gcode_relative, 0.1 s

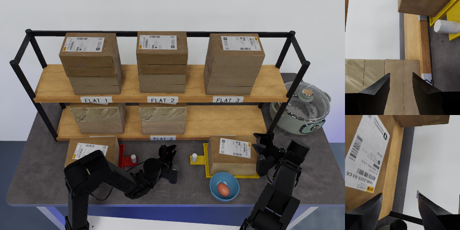R 344 -358 167, 81 44 -38, 35 14 93, 50. L 324 -35 113, 84 -50 -18, -22 0 -98, 31. Camera -246 -16 1084, 61 -1 -79, 2 -100 2

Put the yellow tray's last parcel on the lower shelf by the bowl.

T1 G91 G1 X-8.1 Y-10.3 Z-5.4 A0.2 B0.3 C-0.8 S49.7
T2 G91 G1 X-6.6 Y-10.3 Z-3.4 A0.0 B0.7 C-0.4 S28.0
